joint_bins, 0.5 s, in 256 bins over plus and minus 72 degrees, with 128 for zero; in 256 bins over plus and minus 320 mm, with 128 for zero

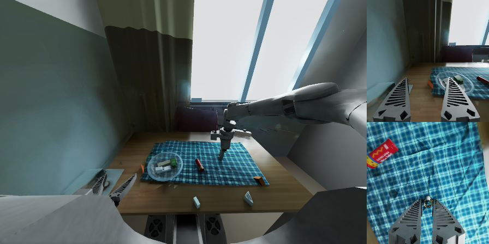R joints 10 -38 -121 -76 42 -47 50, 311 -270 12, 0 0 -100, 94 -34 0, 34. L joints 165 -6 -14 -148 -11 -8 -13, 58 291 165, 97 0 -24, 0 -100 0, 118. Base. Camera -243 25 586, 89 -3 -45, -3 -100 1

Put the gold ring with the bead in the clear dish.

128 128 128 128 128 128 128 39 128 128 128 128 128 128 128 252 128 128 128
